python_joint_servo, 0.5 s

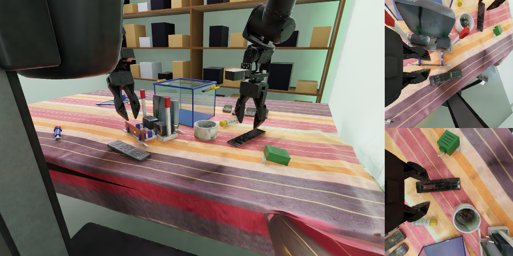R joints 60 -132 -9 -94 4 -17 23, 375 -398 47, 3 5 -100, 61 79 6, 63. L joints 71 157 38 -124 56 20 -13, 234 15 82, -21 -35 -91, -86 52 0, 26. Camera -361 -415 321, 88 28 -38, 31 -95 0
right.servo_j([1.054, -2.306, -0.155, -1.641, 0.070, -0.298, 0.394])
right.gripper.move(0.063)
left.servo_j([1.241, 2.739, 0.669, -2.170, 0.980, 0.355, -0.232])
left.gripper.move(0.026)

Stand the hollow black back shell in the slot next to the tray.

right.servo_j([1.052, -2.333, -0.125, -1.618, 0.130, -0.339, 0.399])
right.gripper.move(0.064)
